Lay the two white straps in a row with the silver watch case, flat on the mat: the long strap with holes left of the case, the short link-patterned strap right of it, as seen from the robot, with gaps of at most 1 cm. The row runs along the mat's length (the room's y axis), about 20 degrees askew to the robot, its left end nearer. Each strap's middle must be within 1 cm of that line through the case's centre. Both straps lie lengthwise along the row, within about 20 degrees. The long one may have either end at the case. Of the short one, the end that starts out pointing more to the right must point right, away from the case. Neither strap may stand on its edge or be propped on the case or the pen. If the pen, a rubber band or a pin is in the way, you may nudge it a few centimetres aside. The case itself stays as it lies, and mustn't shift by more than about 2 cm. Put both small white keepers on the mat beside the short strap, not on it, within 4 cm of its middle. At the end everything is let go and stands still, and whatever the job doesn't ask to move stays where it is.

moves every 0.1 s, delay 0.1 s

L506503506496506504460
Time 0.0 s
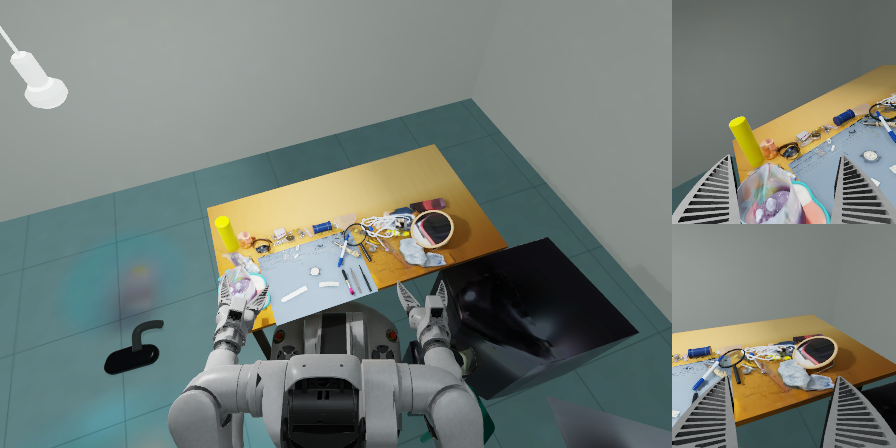C555 R562774388499539592600501501119e560737224 L430769386500536593595528489118e445737223

L511506512492511507460
L513505517491513509460e441552544
L514504519492514509460e433550556
L515505519492515510462
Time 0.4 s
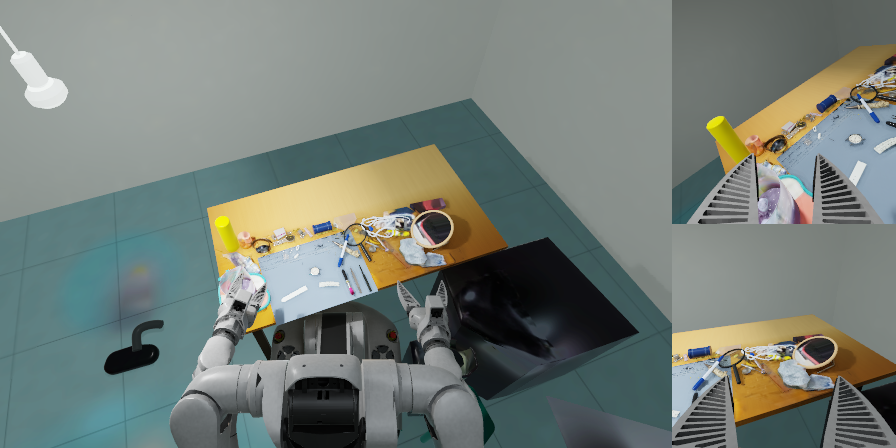C555 R562774388499539592600501501119e560737224 L435774390512549586588534468044e427751238

L515505519492515510486
L516507519492515509500
L516509519493515509500e445504572
L515511518493515510500e451493569
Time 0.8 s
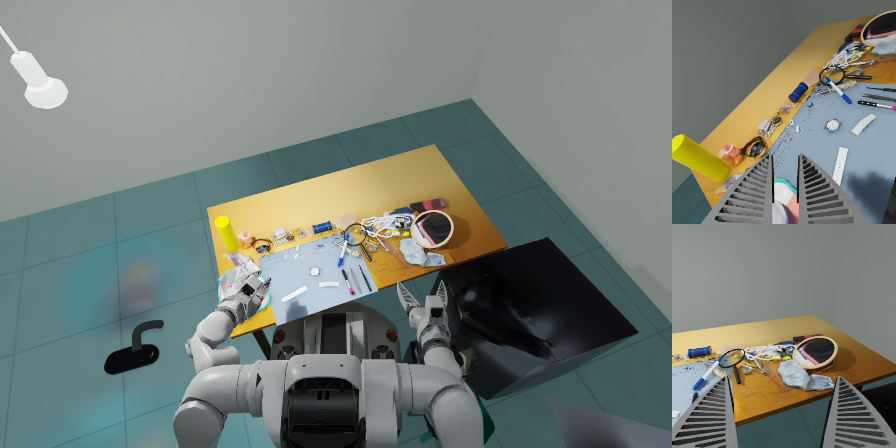C555 R562774388499539592600501501119e560737224 L442778395522560577577538448028e404759261

L514512517493515510500
L513512517493514511500
L514514515493514510500e463470565
L512513516493514510500e468465562
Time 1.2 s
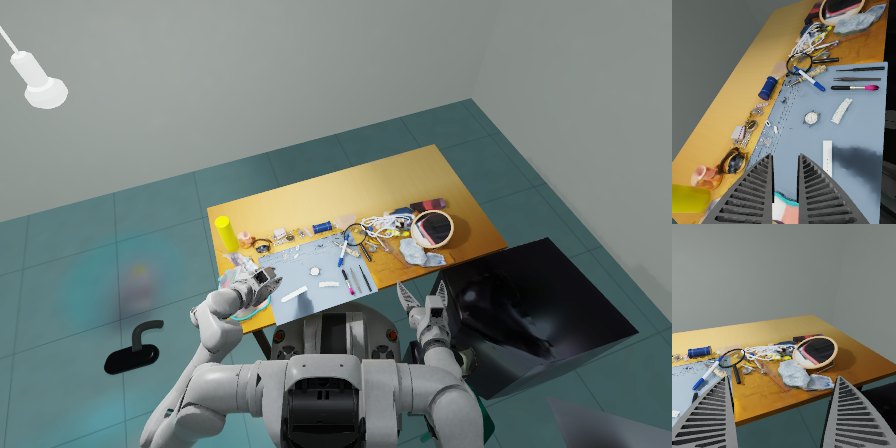C555 R562774388499539592600501501119e560737224 L451786401530573561556539427028e387752289

L511514515493514511500
L512514515493514511500
L512513516493514511500
L512511516494513511500e495462559
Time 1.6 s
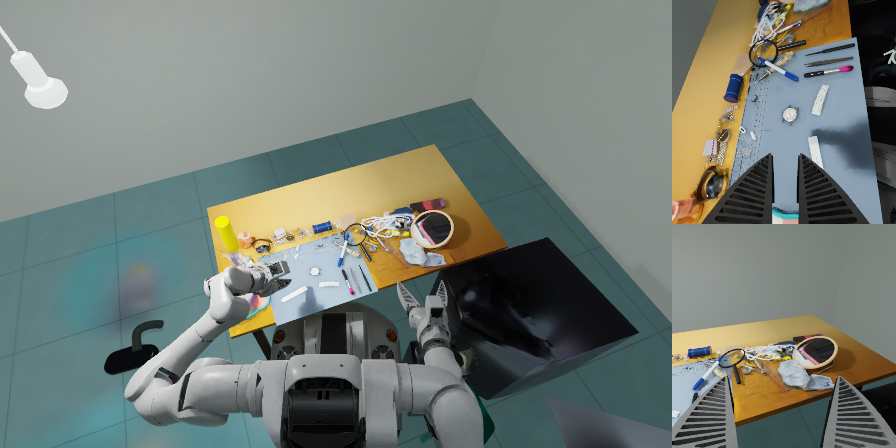C555 R562774388499539592600501501119e560737224 L458795403530585544533534412028e380740312

L512509517494513511500e500460558
L507507519494512511500
L510506519494512511500
L512507517493511511500
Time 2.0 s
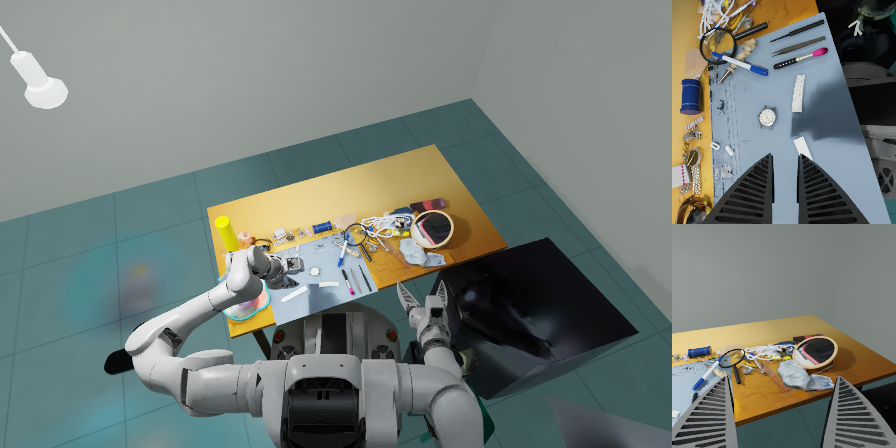C555 R562774388499539592600501501119e560737224 L463804404523594527511525404028e383728334

L513504518494510511500
L508495518498506506500
L509495514497505505500
L509506504494506507500e524473531
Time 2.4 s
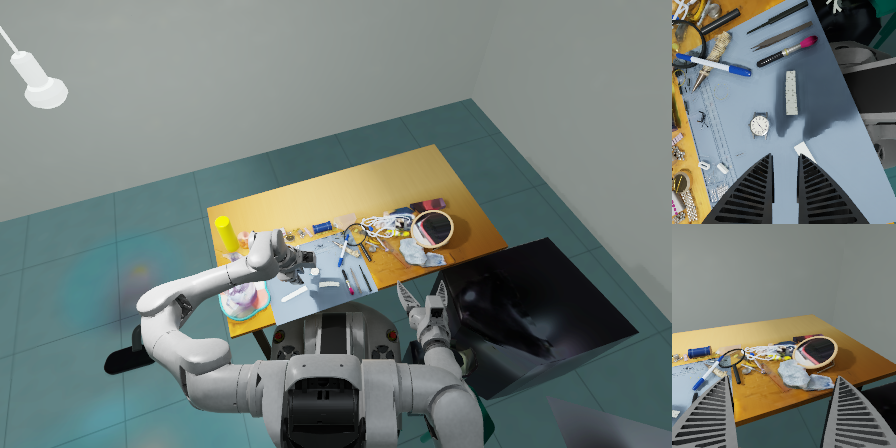C555 R562774388499539592600501501119e560737224 L467808407514598515498516401028e390717351

L510503508495506507500
L507496511498503504500
L506500504497503503500
L505503500496503504500
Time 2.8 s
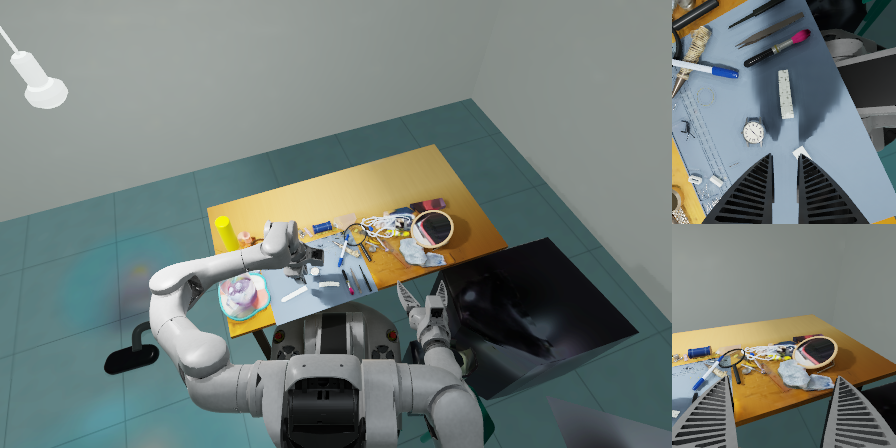C555 R562774388499539592600501501119e560737224 L469810408508599509492510401028e397710359

L505503501496502504500e518482515
L506501502497502503500
L505499505498502503500
L504502501497502503500
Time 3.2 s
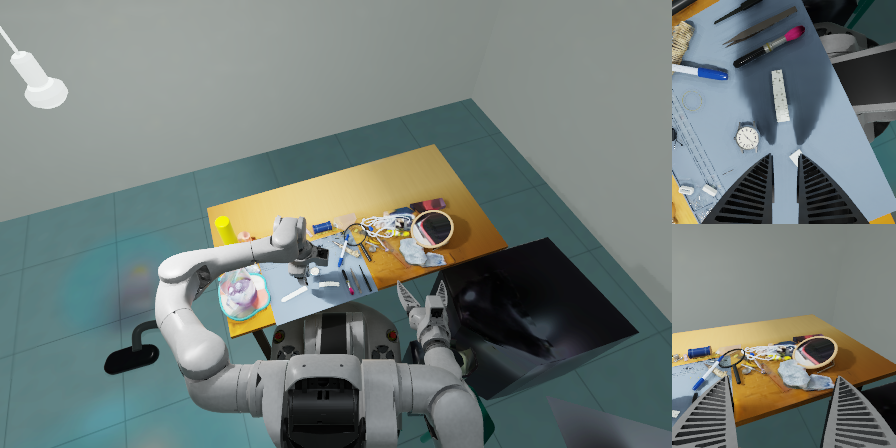C555 R562774388499539592600501501119e560737224 L470812408502600503489503401028e404705364

L505503500497502503500e516483510
L504502500e511481508
L503495507
L501497504
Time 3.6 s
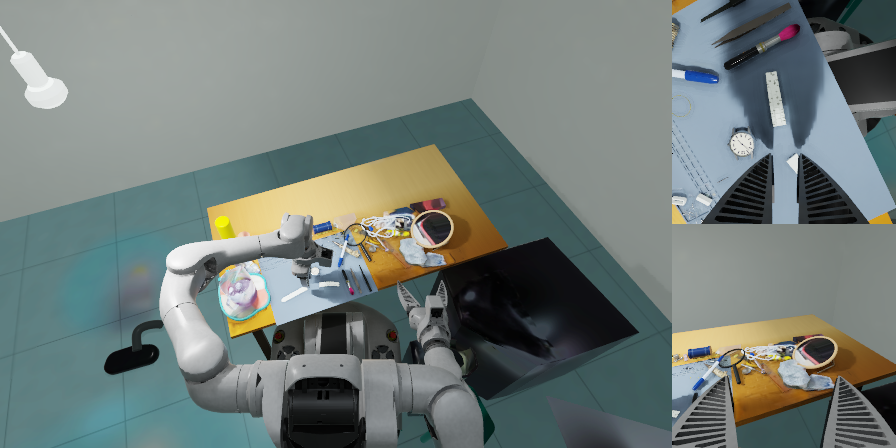C555 R562774388499539592600501501119e560737224 L471813408499600500487500401028e409701367

hold
hold
hold
L510503510500498500478
L521506520500496500478
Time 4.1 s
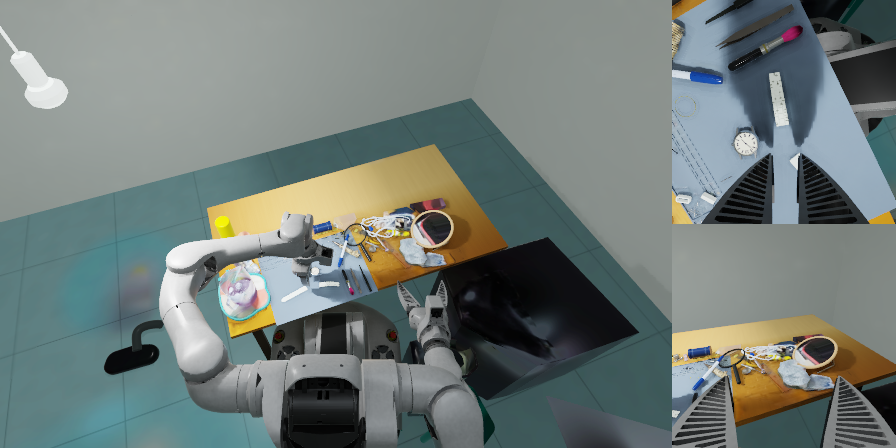C555 R562774388499539592600501501119e560737224 L472813409499600500488500401021e410700368

L521505517500497499492
L522503517500497499507e529492509
L524503522500496500506e537489510
L526497528501496500505
